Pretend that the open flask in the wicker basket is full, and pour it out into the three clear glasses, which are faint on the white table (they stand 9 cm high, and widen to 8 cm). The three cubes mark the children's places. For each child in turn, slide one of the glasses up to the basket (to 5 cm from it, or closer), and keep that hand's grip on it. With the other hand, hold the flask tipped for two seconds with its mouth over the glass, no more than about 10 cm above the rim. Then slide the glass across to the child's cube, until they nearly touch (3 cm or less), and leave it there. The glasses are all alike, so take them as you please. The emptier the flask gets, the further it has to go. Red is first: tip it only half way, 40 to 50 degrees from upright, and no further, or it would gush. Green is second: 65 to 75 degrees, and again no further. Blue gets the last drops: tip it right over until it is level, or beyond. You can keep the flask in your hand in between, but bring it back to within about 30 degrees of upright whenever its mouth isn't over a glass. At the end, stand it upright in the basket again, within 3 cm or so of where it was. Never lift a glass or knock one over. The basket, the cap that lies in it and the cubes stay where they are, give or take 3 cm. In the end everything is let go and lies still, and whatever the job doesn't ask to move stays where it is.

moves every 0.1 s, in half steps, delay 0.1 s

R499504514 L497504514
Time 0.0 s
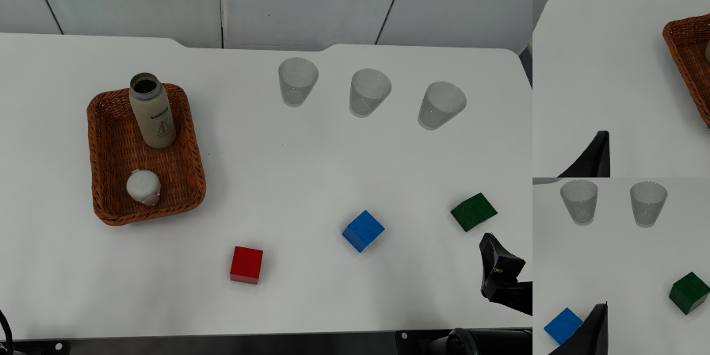C560 R585601291510553584599499489100 L420599286490554583600505509100

R499506530496500500500 L495506526500500502500
R497514556492498500500 L490514552500500506500
R499520576490498500500 L487520569500500508500
R499520576492500500500 L489520572500502508500
R502522578492500502500 L491520572502502508500
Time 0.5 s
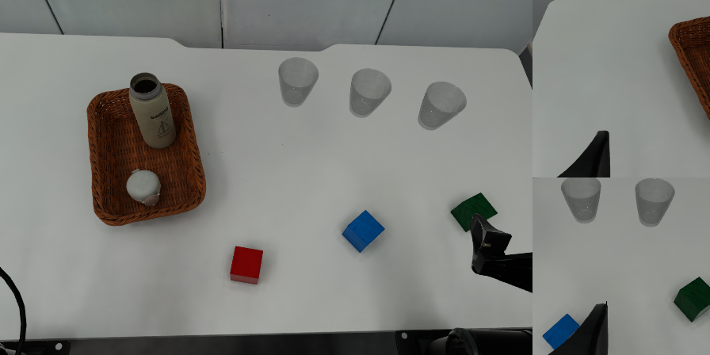C560 R585604300509557582600498490100 L419601293489555583599508508100

R502526580492500502500 L493522572504504510500
R504530584492498502500 L495524574504504510500
R503522560 L498516554504504508500
R507524560 L502514552504506508500
R511530567498500502500 L503518556504508508500
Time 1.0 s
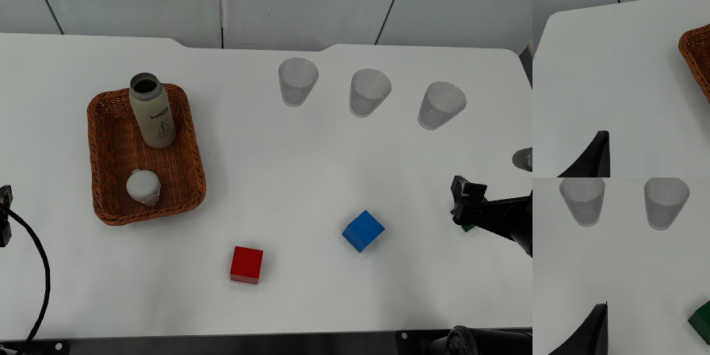C560 R584608315507561579600500491100 L418606306487554583599515506100

R515536577496502502500 L507524564504510510500
R511526557 L506518546504508508500
R511526557 L508518544506510508500
R517532563500502500500 L514522549504512506500
R521538575 L517526557504514506500
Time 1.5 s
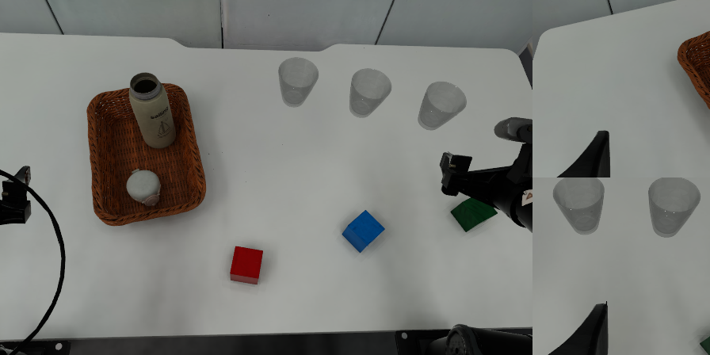C560 R586615327506564577600502491100 L419610316489552585598521500100

R517526557 L512518543504510506500
R517524557504502500500 L516518541506514504500
R521530563 L522524545504516504500
R525534575 L528528551504520502500
R519522557506502498500 L520520539504516502500
